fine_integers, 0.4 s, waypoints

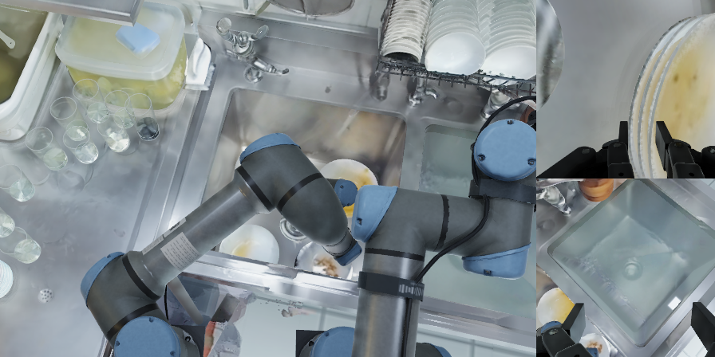R 282 -448 795, 27 -40 -87, -82 -57 0, 88. L 591 -82 40, 38 52 -76, 45 62 65, 25. Camera -113 -48 1632, 42 2 -91, 4 -100 0
28208,-44796,79494,25095,-13130,6475,8759,59144,-8250,3952,8519,26341,9659,2528

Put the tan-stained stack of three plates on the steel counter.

28192,-44818,79503,25098,-13127,6477,8760,59165,-8279,6710,8519,26337,9660,47
